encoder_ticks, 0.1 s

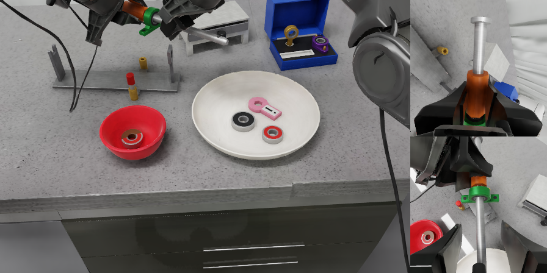R joints 25 114 -117 20 64 -28, 440 -7 163, 36 50 -79, 78 -63 -4, 53. L joints -18 111 -106 -21 47 -62, 500 69 149, 56 -43 -70, 56 -42 71, 24. Camera -133 -34 480, 69 -1 -72, -4 -100 -2
2333,3340,722,2275,2774,1724,53,1839,3311,838,1813,2578,1338,24

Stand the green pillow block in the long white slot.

2338,3327,711,2294,2719,1712,54,1839,3311,838,1813,2578,1338,0
